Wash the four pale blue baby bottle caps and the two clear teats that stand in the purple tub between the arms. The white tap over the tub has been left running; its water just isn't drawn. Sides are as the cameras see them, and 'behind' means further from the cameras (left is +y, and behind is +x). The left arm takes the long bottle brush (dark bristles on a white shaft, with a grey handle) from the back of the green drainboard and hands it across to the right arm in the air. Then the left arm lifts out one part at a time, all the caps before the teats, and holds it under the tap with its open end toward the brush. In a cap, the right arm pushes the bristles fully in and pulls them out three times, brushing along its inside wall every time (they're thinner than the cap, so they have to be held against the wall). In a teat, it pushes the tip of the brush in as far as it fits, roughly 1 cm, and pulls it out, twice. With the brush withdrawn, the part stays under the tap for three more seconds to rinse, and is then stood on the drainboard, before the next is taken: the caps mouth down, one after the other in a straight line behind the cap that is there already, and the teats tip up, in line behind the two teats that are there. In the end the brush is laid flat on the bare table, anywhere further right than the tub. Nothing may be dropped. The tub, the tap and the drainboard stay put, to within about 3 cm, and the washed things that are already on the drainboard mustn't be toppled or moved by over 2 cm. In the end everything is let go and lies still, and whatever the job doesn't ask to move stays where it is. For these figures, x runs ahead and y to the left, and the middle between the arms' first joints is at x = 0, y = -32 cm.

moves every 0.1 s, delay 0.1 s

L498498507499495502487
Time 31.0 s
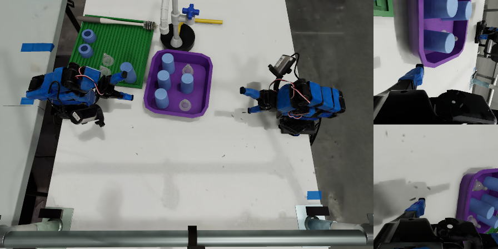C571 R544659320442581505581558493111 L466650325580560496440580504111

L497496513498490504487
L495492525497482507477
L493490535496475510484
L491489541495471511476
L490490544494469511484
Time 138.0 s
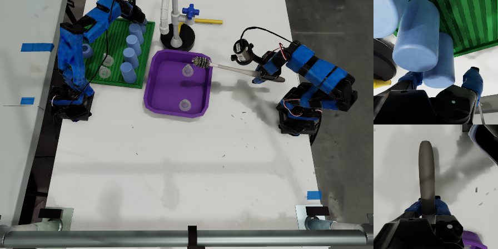C571 R552655341483597517513485598010 L464658403528586542584499446052

hold
hold
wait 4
R497498499498505501491 L505488497502502499500
R494497497497510501491 L510476493503504498500
R493498497496511501491 L508472490501503498500
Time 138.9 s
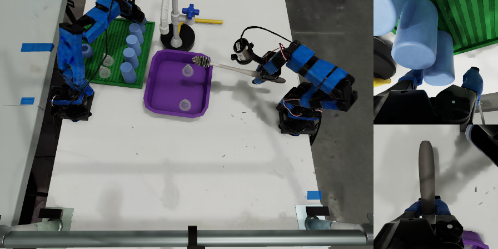C571 R552655341484597516518487597010 L464656403528586543584500446052

R493498497497510501491 L503476488
R496499497498505500491 L509481476500505498495
R497499498 L515488462499509499495
R497499498 L521498448497514500490
R498499499 L524500443498517499492
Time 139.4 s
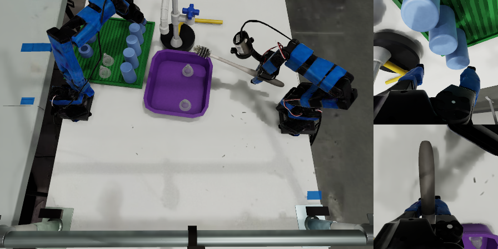C571 R551654341485598515531491595010 L467647390533586538577499437047

R498499499 L525505441498521500488
R497499499 L526508443498522500492
R498500499 L531511444497524502488
L534512446498525503492
L535512445499527503493
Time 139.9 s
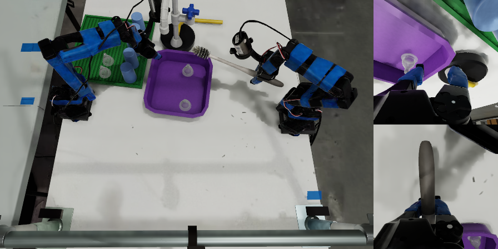C571 R551654341484598515530491595010 L482651360542588520546498411030

L536509444501528502500
L533505446502526498500
L528503447502524496500
L520500462501517496500
L512500475501510497500
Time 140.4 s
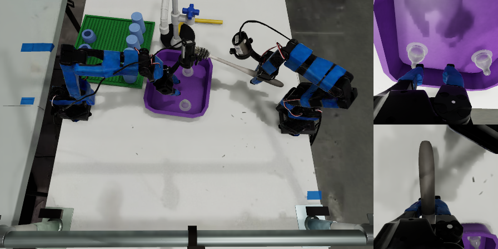C571 R551654341485598514530491595010 L497655334546589502505499400026

L506499488500505498500
L503498493500503499500
L502498496
L502498496
L502499497
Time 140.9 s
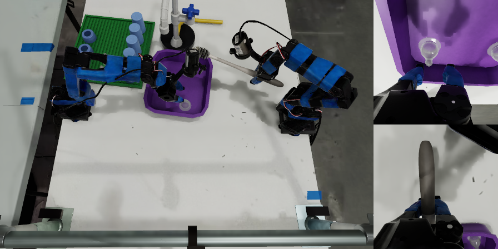C571 R551654341485598514530491595010 L499655330548588499499500400026

L501499496
L500500497
hold
hold
hold
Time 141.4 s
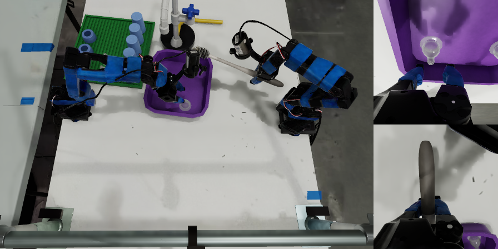C571 R551654341484598514530491595010 L500655329549587499498500400026

L502505504499497500500
L505511509499494500500
L507515508499495500500
L508515504
L507512503
L505509503
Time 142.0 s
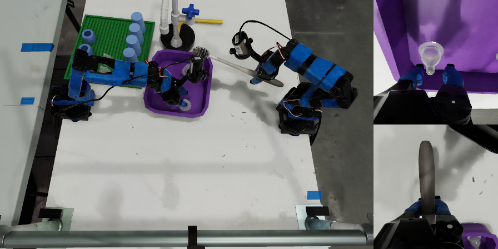C571 R551654341484598514530491595010 L502662329548588499498500400026

L503504504499498499475
L501501503499498499475
L501500503499498500487
L500500504499498500492
L500500503499498500492
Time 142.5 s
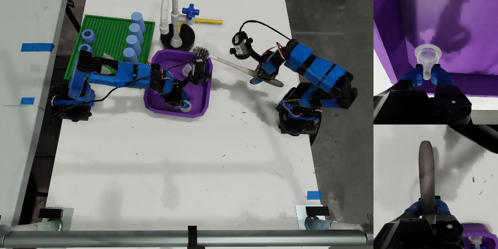C571 R551654341484598514530491595010 L503663329549587499498500400009

L500500503499498500493
L500500503
L500500502
hold
hold
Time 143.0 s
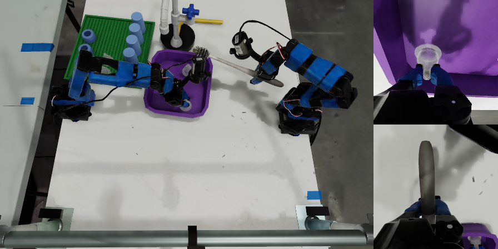C571 R551654341484598514530491595010 L503663330549587499500499400009

hold
L499494501500499497493
L498489500500499495493
L497488501498496492493
L496490503496493490493
L493493505494490487493
L492494506492488483493
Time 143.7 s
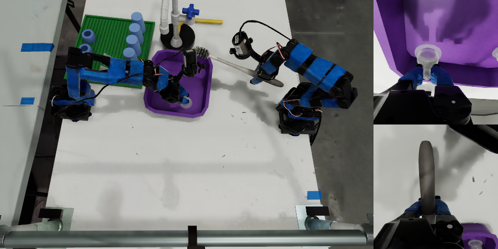C571 R551654341484598514530491595010 L503658331561579500508494400009

L489495507490487482493
L489494508488486482493
L487489511487485481493
L486484514486484479493
R501502495500495500491 L486479516485484477493
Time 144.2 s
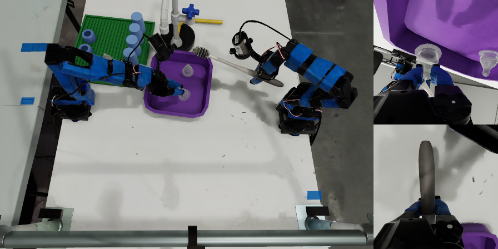C571 R551654341484598514530491595010 L498653336585553505527466410009

R502503492501491499491 L485476517484484477493
R498502491500490499491 L485472518484485475493
R494500492500490500491 L484471518484486474493
R488498496500495501491 L485473517486489476493
R484497500500499502491 L486474515488491478493
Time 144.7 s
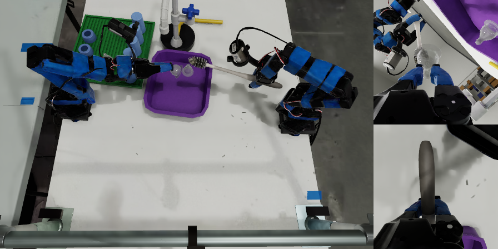C571 R548654337483598513517490598010 L490637347597510523522425437009

R487497501 L489482510491494484493
R490498501 L493489506495497490493
R495499501 L496496502498499496493
L498499500
hold
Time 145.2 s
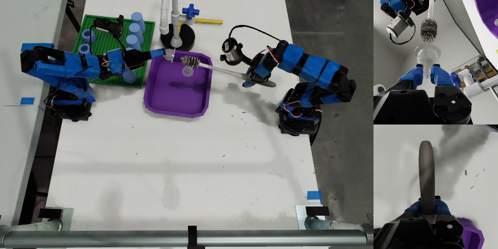C571 R544653337482598512518491598010 L487631350596496528513417446008

hold
hold
hold
hold
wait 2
R497499501
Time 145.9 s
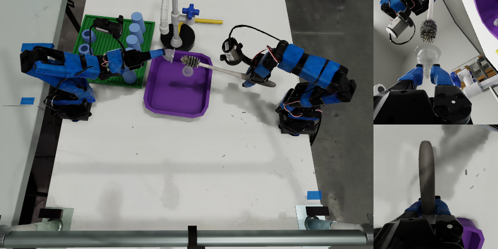C571 R544653337482598512518491598010 L486631350596497528513417446008

R494498503
R491498502500500500491
R490499501
R490499501500500501491
R490500501
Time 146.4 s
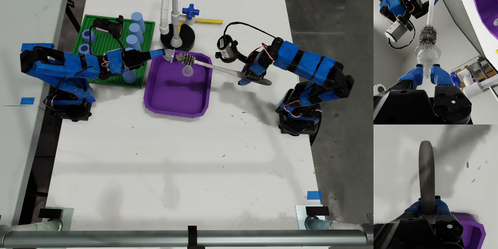C571 R540652339481597512518491598010 L486631350596497528513417446008

R490499500
R491499500
R493500500500499500491
R494500500
R496500500
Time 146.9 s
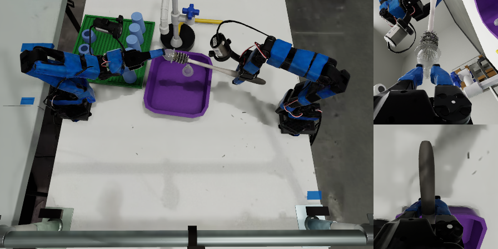C571 R536652339480597512518492598010 L486631350596496529513417446008

R498499500
hold
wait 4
R510501498500500499491
R521503497499500497491
R526504497499500496491
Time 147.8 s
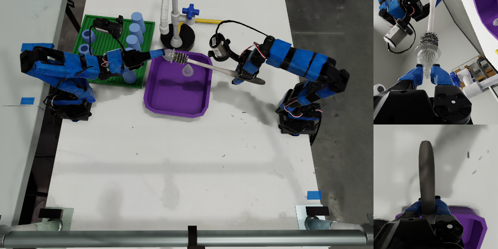C571 R537652339481597511518492598010 L486631350596497528513417446008

R526504499
R523505499500502498491
R520505500500504499491
R509503501500503500491
R498500503500503501491
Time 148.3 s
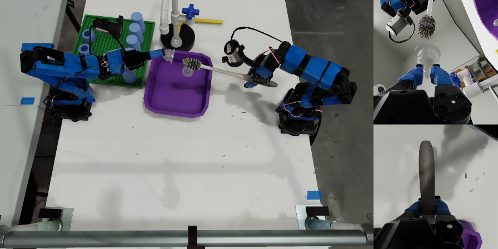C571 R546653337482598512515490598010 L486631350596497528513417446008

R494499503
R492498502
R496500501
hold
hold
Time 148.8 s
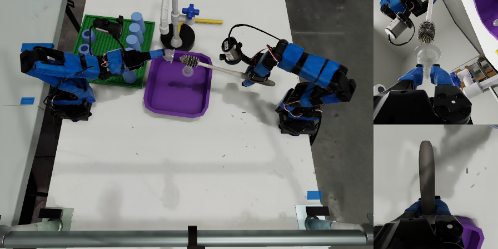C571 R543652338481597513517490598010 L486631350596497528513417446008

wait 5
R499501501
R496501501
R493499501499500500491
R490498501
R489499500
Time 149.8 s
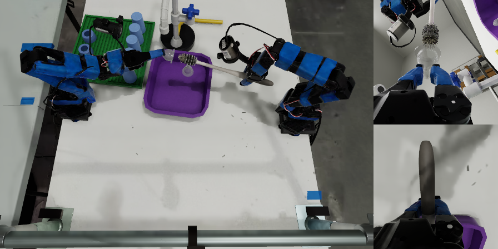C571 R542653339482598512518491598010 L486631350596497528513417446008

R488498500
R489498500
R490499500500499501491
R492499500
R494499500
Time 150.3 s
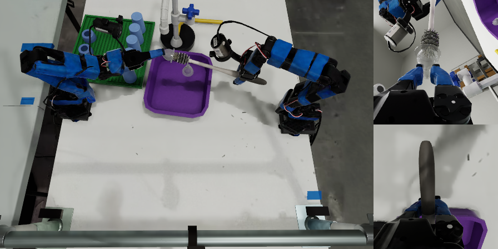C571 R537652339481598511518492598010 L486631351596497529513417446008

R496500500
R498500499
R498500499
hold
hold
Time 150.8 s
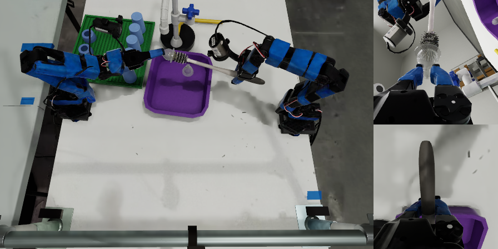C571 R536652339481597511518492598010 L486631351596497529514417446008

hold
hold
R509501498500500499491
R518502498499500497491
R523503498499500496491
R525503498
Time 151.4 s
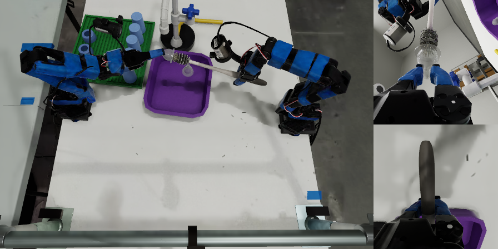C571 R538653338481598511517492598010 L486631351596497529514417446008

R524504499
R522503501501502500491
R518503500
R514503500
R509502501
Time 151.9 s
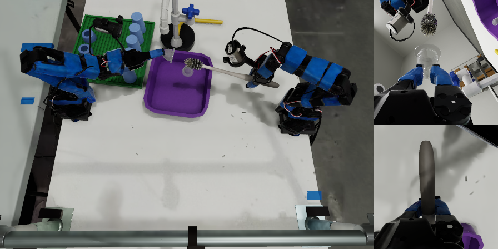C571 R547654337483598512516491598010 L486631351596497529514417446008

R506501501
R504500501
R504501501
R504501501
R504501501
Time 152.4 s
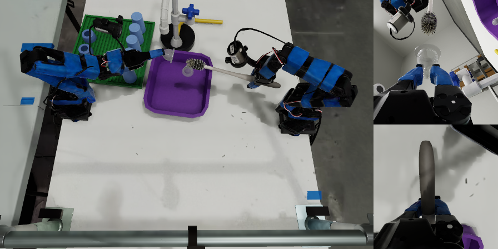C571 R548654337483598512517490598010 L486631351596497529514417446008

R503500501
hold
hold
hold
hold
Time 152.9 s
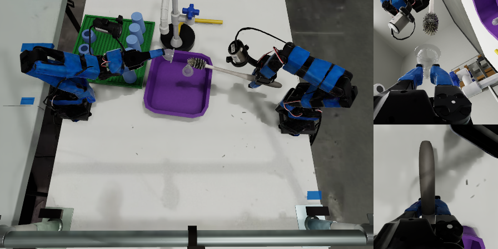C571 R549654337484598512518491598010 L486631351596497529514417446008

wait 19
L497503503502498504493
L493506507504496508493
L484505514506493513493
L477508521508489518493
L472504525509488519493
L468502526508487522493
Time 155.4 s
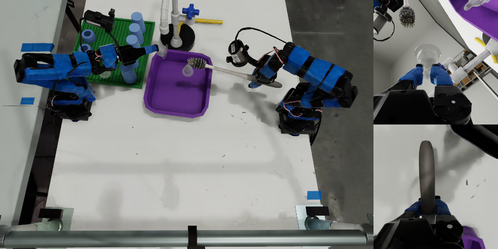C571 R549654337484598512518491598010 L479634357591514540537427443008

L463503526506486524493
L460504526505486525493
L457507525501487529493
L454511524497487531493
L454514523493488530493
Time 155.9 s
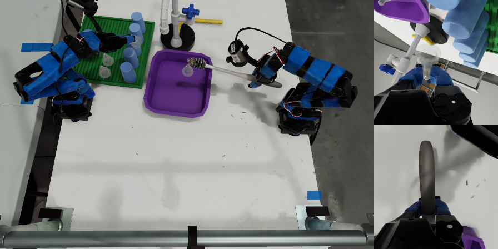C571 R549654337484598512518491598010 L458639370560553560580462454008

L454517521489490529493
L461522521488494526493
L468529521486498522493
L478529514488500515493
L487525509492500508493
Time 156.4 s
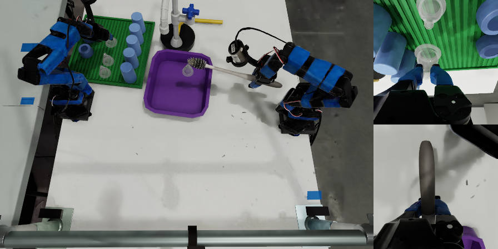C571 R549654337484598512518491598010 L437654381519586548595498467008

L493522503495501504493
L496519498497501502493
L498514497
L498510498
L499505499500500501518
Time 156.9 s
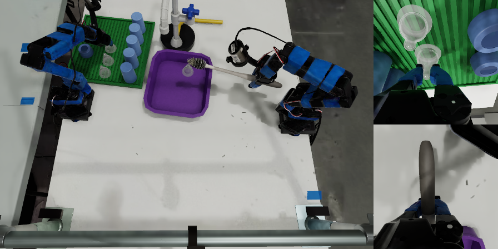C571 R549654337484598512518491598010 L436661382516588545594500467008

L498503498499500501518
L498502499499500501514
L498502499
hold
L499502499
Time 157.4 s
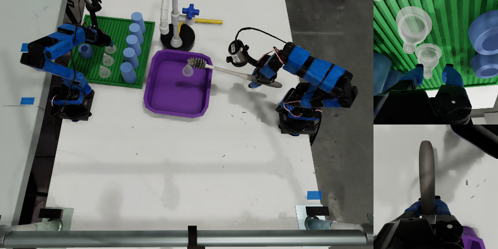C571 R549654337484598512518491598010 L436661382516588545594500467024

L499502499
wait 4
R495499494499496500491 L504492499502503500500
R490498488499492500491 L509483499503505499500
R490499484499489500491 L508476497503504499500
R490498484500488500491 L505473496503503499500
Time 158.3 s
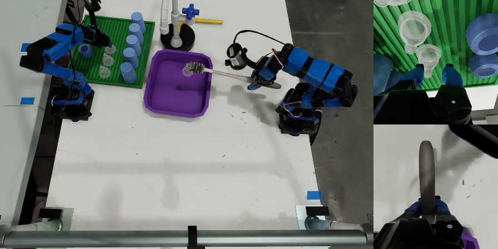C571 R547654334483598511510491599010 L436658380516589543594500465024

R494498490500492500491 L517472494504510499500
R497499495 L529474491504517499500
R498499498 L543480487502525500500
R498499498 L553486484502530500500
R498499498 L559492482502531500500
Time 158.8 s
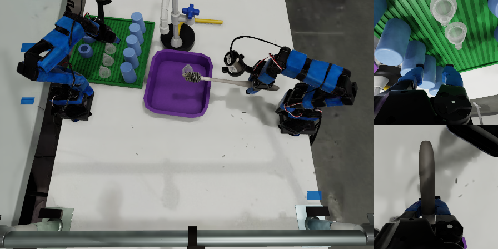C571 R546654332483598509504491600010 L449649375527588539581501441024

R497499498 L561494482503529498500
R498499498 L561499482502524497500
L561504481501520497500
L558509481500516497500
L556510482500514496500
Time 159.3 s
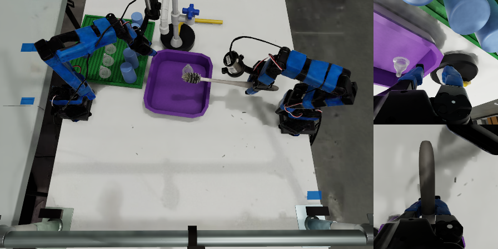C571 R546654332483598509503491600010 L482651365543588523544502410024

L548511485500509496500
L541510486499506497500
L528506490499504497500
L518502492500502497500
L510498496500500497500
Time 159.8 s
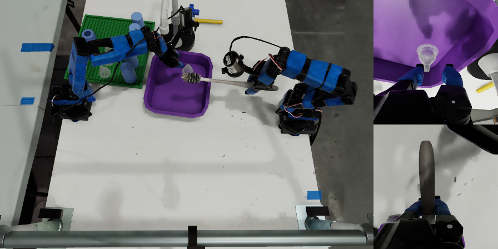C571 R545654331482598509503491600010 L499657360547586517534500406024

L505497496
L503496496
L503497496
L504496496
L504496497
L502497498
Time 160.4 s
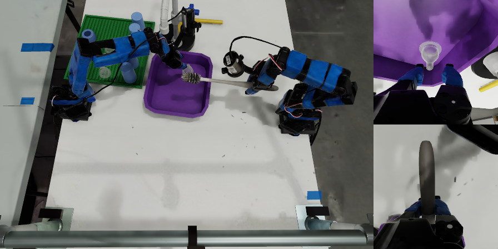C571 R545654331482598509503491600010 L500656360549586517534500406024

hold
hold
hold
hold
L503504507501500499500
L506509512502499498500
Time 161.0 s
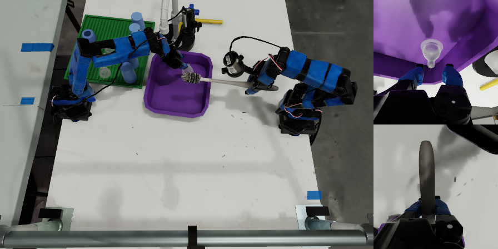C571 R545654331482598509503491600010 L501656359549586517534499406024

L507513511
L508514508
L507510507
L504507506
L502502505501500499476
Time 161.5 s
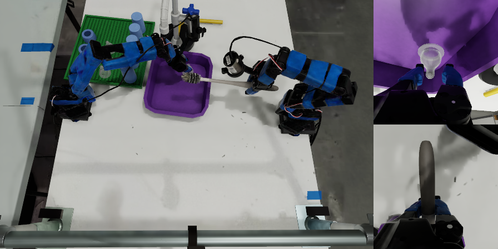C571 R545654331482598509503491600010 L505663361550585517534499406024

L501501504501500500476
L501498504501500499487
L500499504501500499492
L499500503501500500493
L499500503501500500493
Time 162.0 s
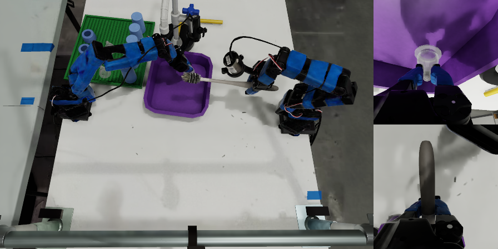C571 R545654331482598509503491600010 L505663361550585517534499406009

L500500503
L500500502
hold
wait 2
L499495500500499498493
L499489500500497496493
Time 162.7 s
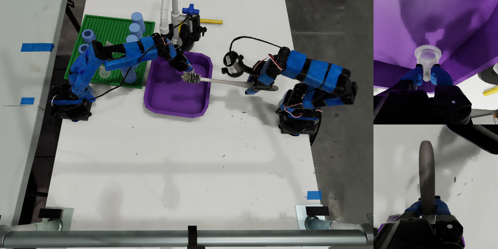C571 R545654331482598509503491600010 L505663361550584518534500406009

L500486494499497493493
L500485490499498490493
L497485488498495486493
L494483491496492483493
L492482490495491481493
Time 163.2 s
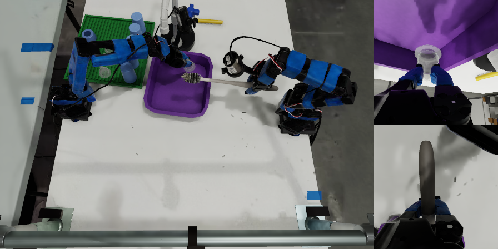C571 R545654331482598509503491600010 L503654361566571523542491410009

L491482489494492478493
L489482489493492477493
L488482488492493476493
L487482486491494474493
L486482487489495473493
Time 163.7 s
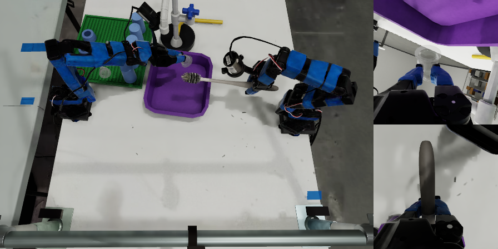C571 R545654331482598509503491600010 L498644358586542529545464419009

R504502506501503501491 L484481487488497473493
R507503512502506502491 L483480486488499472493
R510503514501510501491 L484481486488501473493
R509501515502511501491 L485483486488502475493
R498499511501508501491 L489489489491503483493
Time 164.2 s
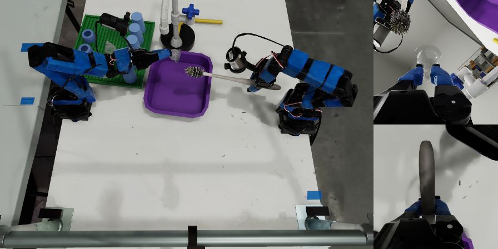C571 R548654335484598511511491599010 L489633353595499530521430431009

R489497507499505501491 L493494492495503490493
R488497505 L497497495497502494493
R490498503 L499500496498502499493
R494499501 L500501496
R497499501 L501501496
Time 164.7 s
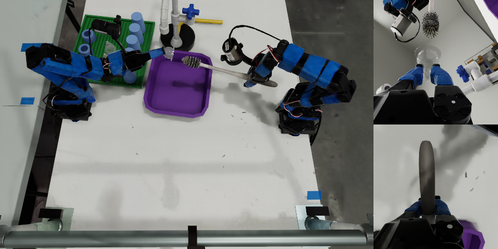C571 R545653338484598511518492598010 L486630351595487529510425435008

L501502496
R498499500 L501502496
L500502498
hold
hold
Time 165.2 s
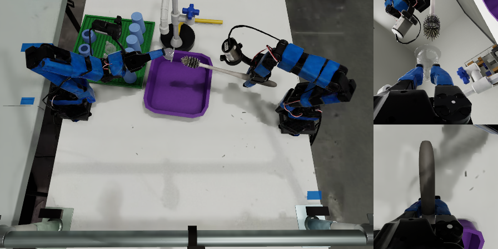C571 R545653337483598511517492598010 L486630350595487528509424435008

hold
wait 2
R498499501500500501491
R496498501
R494497501501500502491
R495497501
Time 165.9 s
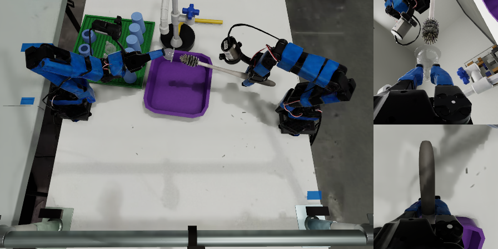C571 R543652338482598512518491598010 L486630350595487528509424436008

R493498501
R491499501499500500491
R490499501
R489499501500500501491
R490500500
